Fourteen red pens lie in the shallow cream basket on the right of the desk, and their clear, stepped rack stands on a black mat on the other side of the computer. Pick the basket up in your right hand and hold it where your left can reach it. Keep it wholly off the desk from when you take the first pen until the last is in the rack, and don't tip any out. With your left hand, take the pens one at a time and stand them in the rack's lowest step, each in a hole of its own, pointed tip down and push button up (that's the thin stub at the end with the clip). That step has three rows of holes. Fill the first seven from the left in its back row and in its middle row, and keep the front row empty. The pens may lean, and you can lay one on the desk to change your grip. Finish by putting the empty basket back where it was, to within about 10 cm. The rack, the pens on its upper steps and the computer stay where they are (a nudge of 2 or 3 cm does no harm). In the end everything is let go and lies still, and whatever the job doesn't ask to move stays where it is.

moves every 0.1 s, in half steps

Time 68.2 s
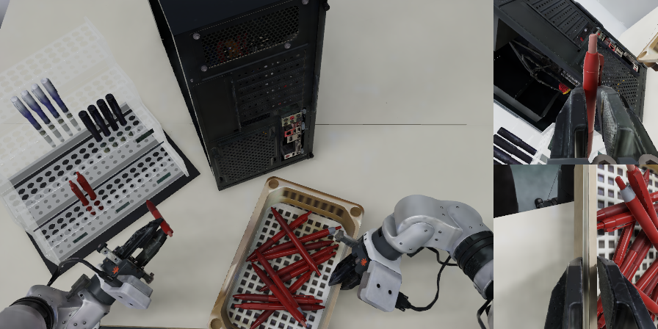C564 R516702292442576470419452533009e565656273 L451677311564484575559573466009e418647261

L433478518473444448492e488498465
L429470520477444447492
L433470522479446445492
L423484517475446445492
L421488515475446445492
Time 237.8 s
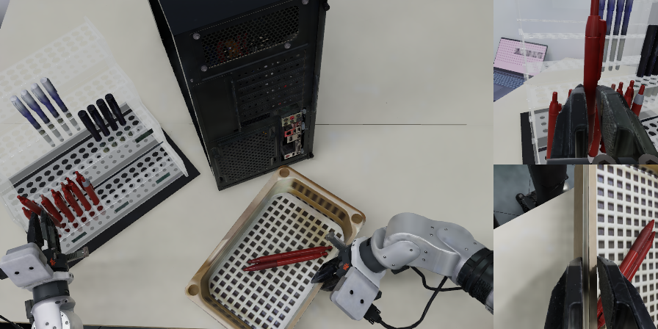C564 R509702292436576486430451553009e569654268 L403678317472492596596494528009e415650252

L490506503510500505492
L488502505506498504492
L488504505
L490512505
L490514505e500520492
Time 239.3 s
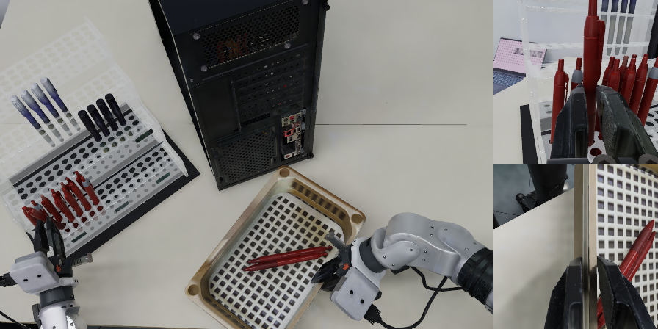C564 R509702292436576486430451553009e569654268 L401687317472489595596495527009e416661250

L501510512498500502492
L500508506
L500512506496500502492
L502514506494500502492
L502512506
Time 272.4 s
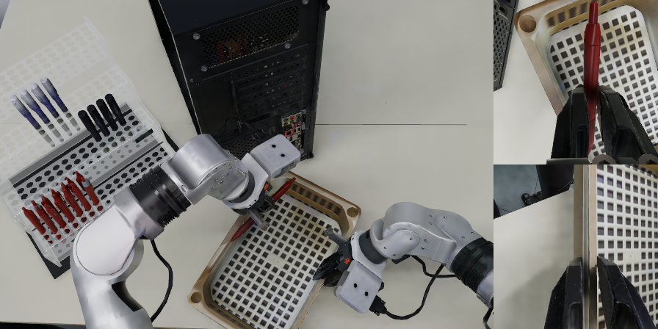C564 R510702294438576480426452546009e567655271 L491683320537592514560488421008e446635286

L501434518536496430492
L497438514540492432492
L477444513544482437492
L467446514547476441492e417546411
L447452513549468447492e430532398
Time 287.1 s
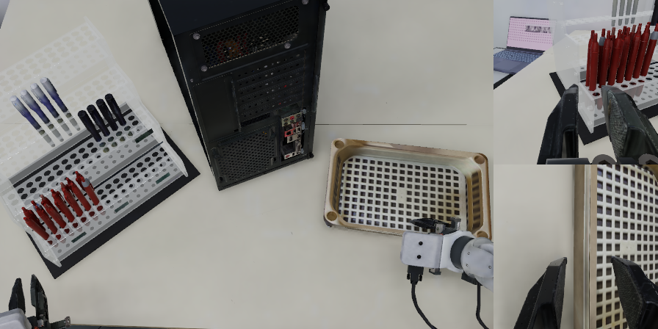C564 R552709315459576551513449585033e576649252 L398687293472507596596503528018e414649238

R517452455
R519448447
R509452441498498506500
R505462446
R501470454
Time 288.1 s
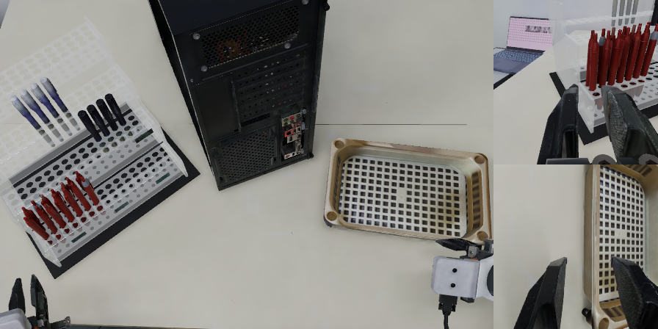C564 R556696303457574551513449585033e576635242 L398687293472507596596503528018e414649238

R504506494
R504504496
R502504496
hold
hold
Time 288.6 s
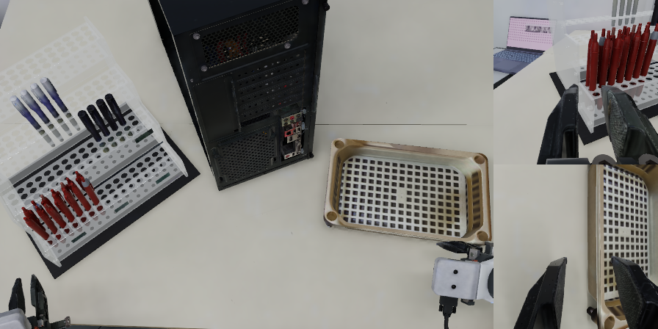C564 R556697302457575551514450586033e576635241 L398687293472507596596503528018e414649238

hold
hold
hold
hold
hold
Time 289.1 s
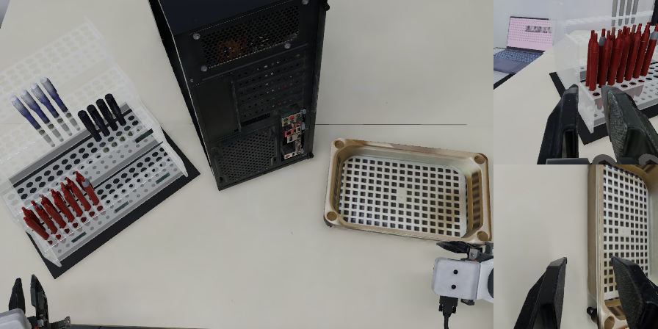C564 R556697302458575551514450585033e576635241 L398687293472507596596503528018e414649238

hold
hold
hold
hold
hold
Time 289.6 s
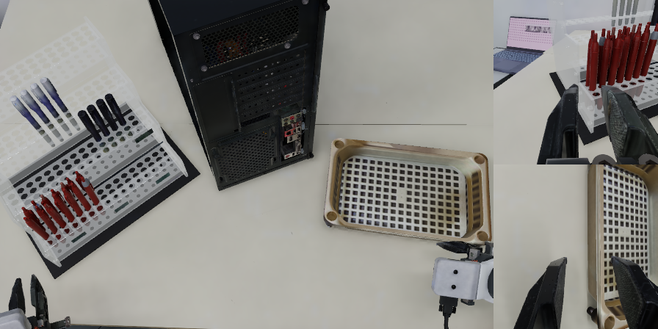C564 R556697302458575551514450585033e576635241 L398687293472507596596503528018e414649238

done
